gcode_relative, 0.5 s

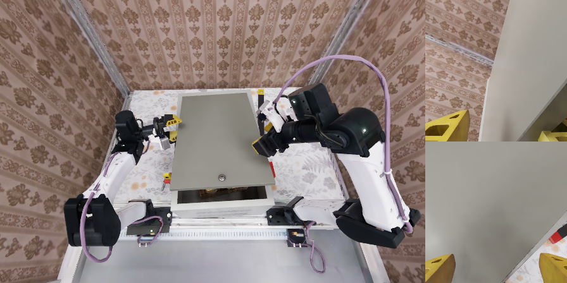R 181 -133 369, 37 52 -77, 79 -62 -4, 66. L 281 144 283, 25 -97 -4, -47 -8 -88, 43. Camera -108 3 845, 50 3 -87, 0 -100 -3

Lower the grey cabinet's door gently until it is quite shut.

T1 G91 G1 X-39.4 Y38.6 Z7.7 A2.3 B1.0 C16.1 S55.1
T2 G91 G1 X0.0 Y0.0 Z0.4 A0.0 B-0.2 C0.0 S42.0
